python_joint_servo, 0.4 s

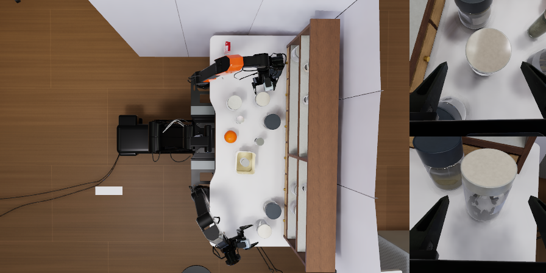R joints -58 104 -46 -4 65 -52, 300 -517 110, 90 28 -34, 31 -95 2, 93. L joints 6 110 -101 71 -43 78, 330 252 163, 19 -68 -71, -97 -24 -3, 92. Camera 10 55 2001, 1 -3 -100, 100 2 1
right.servo_j([-1.007, 1.823, -0.806, -0.066, 1.134, -0.911])
right.gripper.move(0.093)
left.servo_j([0.107, 1.914, -1.766, 1.242, -0.753, 1.359])
left.gripper.move(0.092)

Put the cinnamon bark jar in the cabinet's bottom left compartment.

right.servo_j([-1.040, 1.904, -0.798, -0.096, 1.249, -0.979])
left.servo_j([0.122, 1.940, -1.758, 1.289, -0.773, 1.454])
left.gripper.move(0.094)
